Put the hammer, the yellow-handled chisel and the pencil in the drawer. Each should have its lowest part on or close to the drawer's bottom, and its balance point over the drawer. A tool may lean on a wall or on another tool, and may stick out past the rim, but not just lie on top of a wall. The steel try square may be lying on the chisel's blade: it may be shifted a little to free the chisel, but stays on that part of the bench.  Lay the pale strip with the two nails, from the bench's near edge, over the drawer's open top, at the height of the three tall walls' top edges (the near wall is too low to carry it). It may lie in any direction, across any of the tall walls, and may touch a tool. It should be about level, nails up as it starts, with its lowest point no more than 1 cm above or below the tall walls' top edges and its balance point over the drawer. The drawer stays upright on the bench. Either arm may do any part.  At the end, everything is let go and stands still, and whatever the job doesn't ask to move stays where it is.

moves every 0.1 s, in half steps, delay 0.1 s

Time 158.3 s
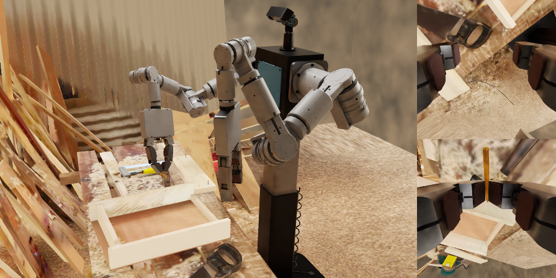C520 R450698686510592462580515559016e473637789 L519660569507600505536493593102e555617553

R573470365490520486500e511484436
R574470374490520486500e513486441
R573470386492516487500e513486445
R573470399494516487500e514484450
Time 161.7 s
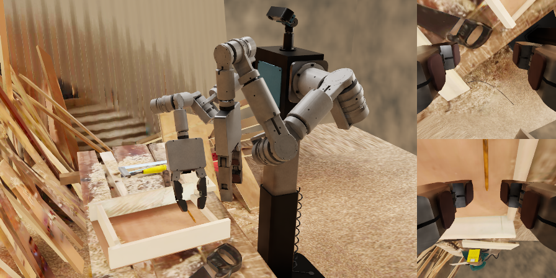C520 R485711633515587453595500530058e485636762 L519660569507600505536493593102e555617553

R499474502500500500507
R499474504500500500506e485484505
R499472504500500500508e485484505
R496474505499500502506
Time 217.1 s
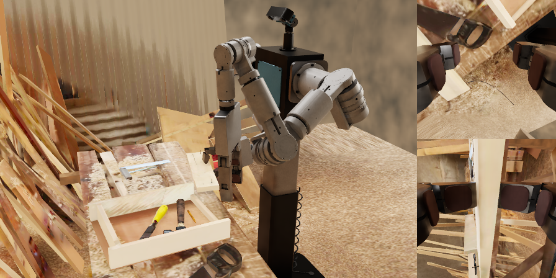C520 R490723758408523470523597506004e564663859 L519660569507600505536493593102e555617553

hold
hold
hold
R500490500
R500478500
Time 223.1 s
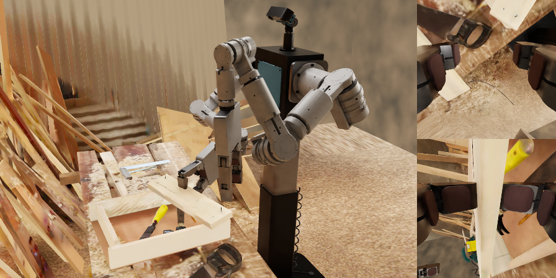C520 R471701638439534428523594525004e488653783 L519660569507600505536493593102e555617553

R507504509499500497514
R513508517497502497507
R516510521499502497524
R517510519500500500515
R517508519496498505528
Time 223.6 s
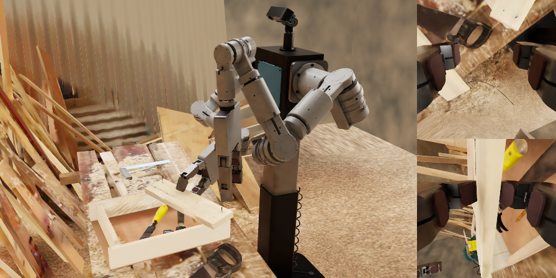C520 R473701641439534428524594524024e489655784 L519660569507600505536493593102e555617553

R516506521494498511527
R517508523494500511520e526530522
R518506521494500511515e526530522
R520506522493496508505
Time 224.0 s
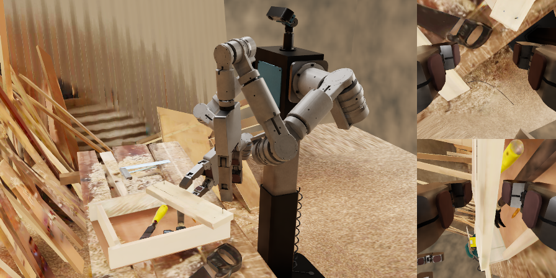C520 R477702645438526426517597519065e492659789 L519660569507600505536493593102e555617553

R520504520494492506500
R518504521494492504500
R518502519494492504500
R510502512
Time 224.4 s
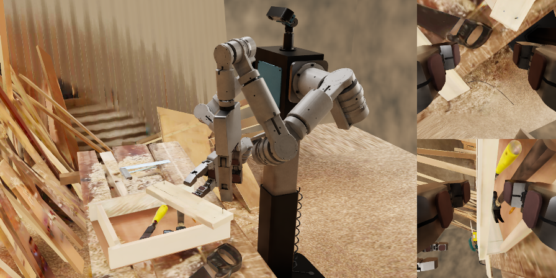C520 R481702649441518422511598514068e493661794 L519660569507600505536493593102e555617553

R507502511497496503506
R512498513497496503506
R512500513499496504500
R510492512497496503510
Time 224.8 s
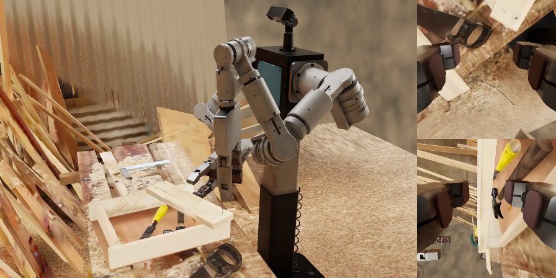C520 R484702652443515419509599512072e492661797 L519660569507600505536493593102e555617553

R510484514495494502509e499500527
R509480512497496503513e497500526
R503480510497498501512
R503486503
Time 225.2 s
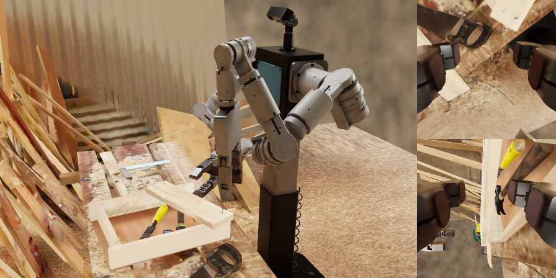C520 R486699654446512417506599510089e491661802 L519660569507600505536493593102e555617553

R502488507499498502510
R506478506499498502513
R503486503
Re504504512
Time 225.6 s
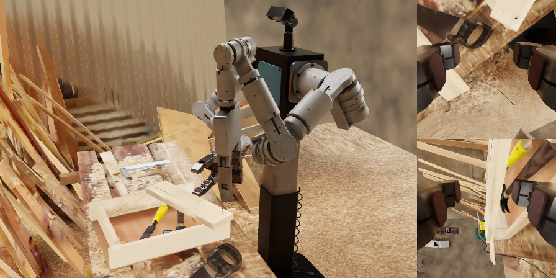C520 R488694655447511416506599509101e490660803 L519660569507600505536493593102e555617553

Re504504512
hold
hold
hold
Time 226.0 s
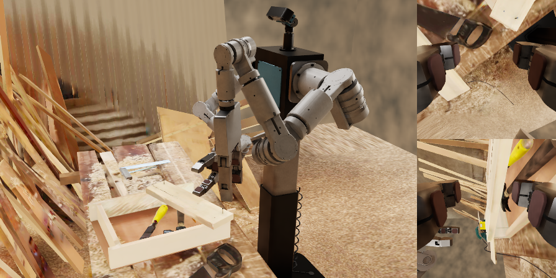C520 R488694655447511416506599509101e491660804 L519660569507600505536493593102e555617553

hold
hold
hold
hold
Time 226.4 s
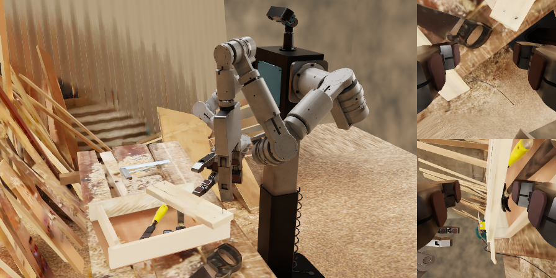C520 R488694655447511416506599509101e491660804 L519660569507600505536493593102e555617553

hold
hold
hold
hold
